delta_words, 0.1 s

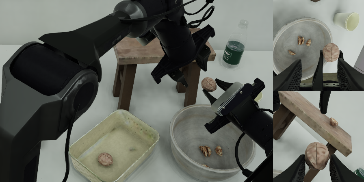R 242 515 589, -44 17 88, 68 -57 46, 31. L 181 470 582, 49 84 23, 70 -54 47, 45. Camera 718, 9 68 73, 99 -13 0

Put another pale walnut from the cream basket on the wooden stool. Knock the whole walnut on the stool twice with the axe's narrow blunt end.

R right 0 tipaway 0 close 12 L right 18 down 6 away 8 tipaway 1 cw 1 tipright 1 close 1
